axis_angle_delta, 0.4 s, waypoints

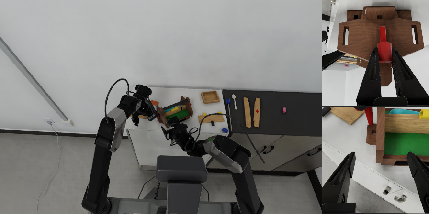R 380 23 71, 79 44 -44, 49 -87 0, 69. L 435 86 94, 26 -52 -81, 89 45 0, 16. Camera -84 50 927, 56 2 -83, 3 -100 0

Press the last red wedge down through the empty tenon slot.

right position: -0.2 0.2 -0.1; rotation: -0.80 -0.60 -0.01 0.1; gripper: 7.0
left position: -0.1 -0.3 -1.2; rotation: 0.09 0.97 -0.24 0.9; gripper: 0.0
